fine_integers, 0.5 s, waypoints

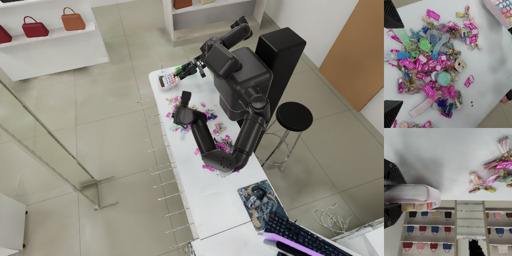R 146 -484 61, 91 -7 -40, 40 -5 92, 28. L 243 -54 142, -31 -44 -84, -80 60 -2, 103. Camera 543 694 1226, -23 -51 -83, -91 41 0
14607,-48432,6128,15671,14225,9487,2774,24265,-5359,14165,11627,-23484,3700,10300

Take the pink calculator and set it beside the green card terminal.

12538,-48233,3724,16551,15091,8722,5269,24261,-5361,14175,11618,-23482,3701,10300
